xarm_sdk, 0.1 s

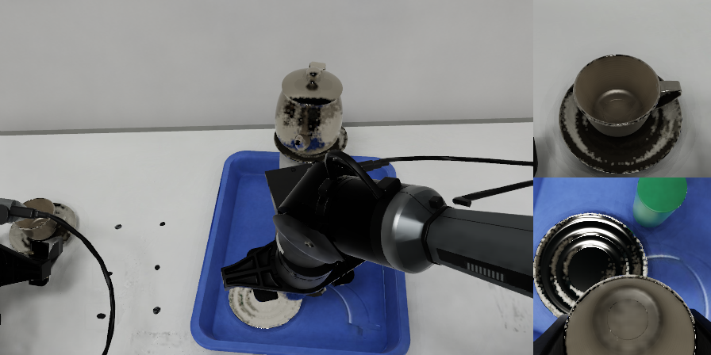R 354 -23 88, 35 9 -93, 21 -98 -1, 55. L 446 334 49, 81 -16 -57, -19 -98 0, 99. Camera 13 -1 620, 68 1 -73, -1 -100 -3
right.set_servo_cartesian([354.1, -23.0, 88.2, -179.3, -20.9, 12.1])
right.set_gripper_position(464)
left.set_servo_cartesian([445.9, 333.7, 48.6, -179.9, -55.3, -11.3])
left.set_gripper_position(845)

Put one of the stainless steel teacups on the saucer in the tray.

right.set_servo_cartesian([358.1, -8.0, 83.3, -179.1, -20.3, -0.5])
right.set_gripper_position(357)
left.set_servo_cartesian([446.0, 333.7, 48.8, -179.9, -55.3, -11.3])
left.set_gripper_position(850)
